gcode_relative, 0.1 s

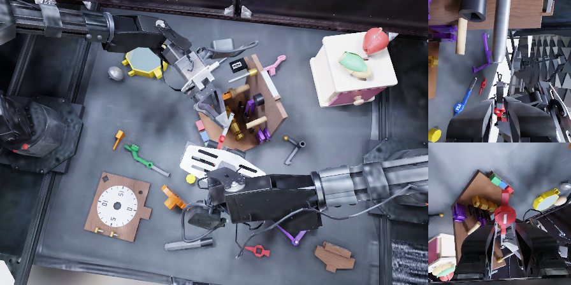R -10 -3 159, 47 20 -86, 18 93 32, 19. L 45 -7 168, -62 -71 -33, -22 -24 94, 7. Camera -128 -18 718, 23 4 -97, 13 -99 -1

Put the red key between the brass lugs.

T1 G91 G1 X0.0 Y0.0 Z0.0 A0.0 B0.0 C0.2 S20.5
T2 G91 G1 X0.0 Y0.0 Z0.0 A0.0 B0.0 C0.0 S0.0
